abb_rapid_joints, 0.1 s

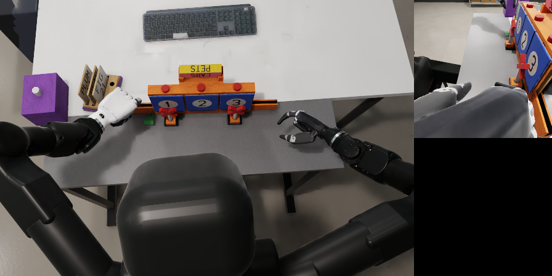R joints -68 -82 106 -12 57 -15 -10, 389 -238 167, -7 89 -45, 100 8 0, 33, tips -22 89 168, -23 141 175, -27 102 120, -46 104 116, -64 103 111. L joints -102 50 -141 -13 -11 19 40, 470 197 140, 27 -15 -95, 71 -63 31, 35, tips -6 88 165, -5 143 176, 7 100 122, 26 105 118, 44 108 116. Camera 55 -34 1146, 31 1 -95, -2 -100 -2
T_ROB_R: MoveAbsJ [-68.3,-82.2,105.7,-12.4,56.8,-14.7,-10.0], vmax, fine, tool0;
T_ROB_R: g_MoveTo 32.7;
T_ROB_R: Set_thumb [-21.9,88.9,167.6];
T_ROB_R: Set_index [-23.1,140.8,175.1];
T_ROB_R: Set_middle [-26.9,101.7,120.2];
T_ROB_R: Set_ring [-45.6,103.9,115.9];
T_ROB_R: Set_little [-63.9,102.6,111.2];
T_ROB_L: MoveAbsJ [-101.9,50.3,-141.2,-13.3,-11.4,18.9,39.7], vmax, fine, tool0;
T_ROB_L: g_MoveTo 35.4;
T_ROB_L: Set_thumb [-5.8,88.4,165.3];
T_ROB_L: Set_index [-5.1,143.2,175.8];
T_ROB_L: Set_middle [6.6,99.6,121.9];
T_ROB_L: Set_ring [25.7,105.2,117.9];
T_ROB_L: Set_little [44.3,108.3,115.5];

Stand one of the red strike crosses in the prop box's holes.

T_ROB_R: MoveAbsJ [-68.8,-82.3,105.6,-12.9,57.1,-13.9,-10.0], vmax, fine, tool0;
T_ROB_R: g_MoveTo 39.2;
T_ROB_R: Set_thumb [-21.9,89.0,167.5];
T_ROB_R: Set_index [-23.1,140.6,175.1];
T_ROB_R: Set_little [-63.9,102.6,111.1];
T_ROB_L: MoveAbsJ [-100.1,50.7,-139.4,-14.0,-1.3,21.2,38.4], vmax, fine, tool0;
T_ROB_L: g_MoveTo 44.1;
T_ROB_L: Set_thumb [-5.8,87.9,165.4];
T_ROB_L: Set_index [-5.2,144.3,176.0];
T_ROB_L: Set_middle [6.6,99.6,121.8];
